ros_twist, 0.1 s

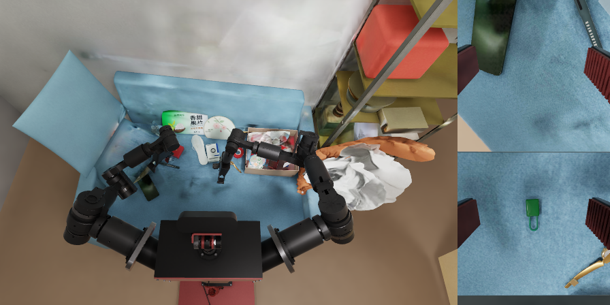R 403 -12 77, 3 17 -98, 100 -4 3, 86. L 423 316 143, -6 27 -96, 73 -64 -22, 86. Camera -178 -43 1491, 46 -1 -89, 0 -100 2

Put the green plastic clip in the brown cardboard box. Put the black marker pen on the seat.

right_twist: {linear: {x: 0.000, y: 0.000, z: 0.000}, angular: {x: 0.00, y: 0.00, z: 0.00}}
right_gripper: {position: 0.086}
left_twist: {linear: {x: 0.058, y: -0.058, z: -0.075}, angular: {x: 0.34, y: -0.42, z: 0.67}}
left_gripper: {position: 0.086}
